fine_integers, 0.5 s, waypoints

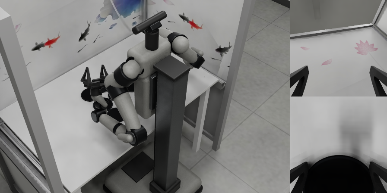R 381 -401 14, 31 -4 -95, -8 -100 1, 90. L 255 162 360, 36 -35 86, -9 -93 -34, 89. Base. Camera -886 939 1573, 50 -48 -72, -70 -71 0
38148,-40122,1412,30736,-1269,4839,8994,25476,16244,35968,5966,-5636,30058,8937,0,0,0

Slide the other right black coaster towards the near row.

34861,-39836,1458,30777,-1098,4662,8912,25489,16249,35952,5980,-5649,30049,8918,-2,1,-2
